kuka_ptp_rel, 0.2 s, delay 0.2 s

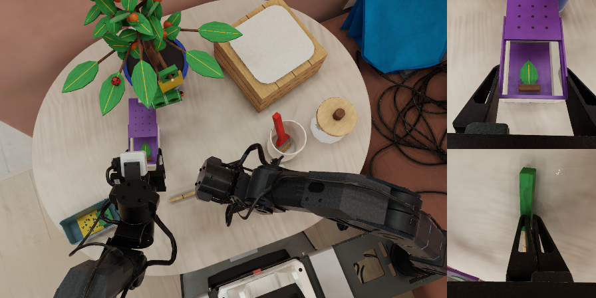R joints 54 126 -78 24 -11 144, 272 3 23, 27 14 -95, -96 5 -27, 0. L joints -31 109 -29 -51 14 -5, 377 151 94, 83 -22 -51, -28 -96 -3, 60. Camera 165 54 910, 21 -7 -98, -34 -94 0

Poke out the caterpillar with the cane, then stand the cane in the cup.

L: PTP_REL {A1 0.01, A2 -0.28, A3 -0.19, A4 0.62, A5 -0.26, A6 -0.40}
L: GRIP(45.2)
